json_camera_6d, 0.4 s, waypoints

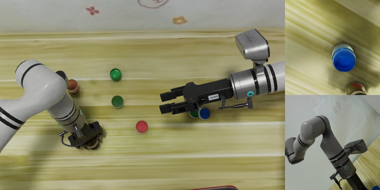R 55 15 635, -95 23 22, 8 -48 87, 46. L -142 126 807, 14 48 87, 86 -49 12, 35. Camera 863, 0 -23 -97
{"right": {"position": [0.055, 0.015, 0.635], "rotation": [-0.303, -0.846, -0.439, 0.083, -0.483, 0.872], "gripper": 0.046}, "left": {"position": [-0.142, 0.126, 0.807], "rotation": [-0.482, -0.731, 0.484, 0.864, -0.487, 0.125], "gripper": 0.035}}

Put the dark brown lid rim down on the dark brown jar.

{"right": {"position": [0.055, 0.015, 0.635], "rotation": [-0.303, -0.846, -0.439, 0.084, -0.482, 0.872], "gripper": 0.046}, "left": {"position": [-0.135, 0.137, 0.808], "rotation": [-0.504, -0.805, 0.312, 0.862, -0.493, 0.121], "gripper": 0.029}}
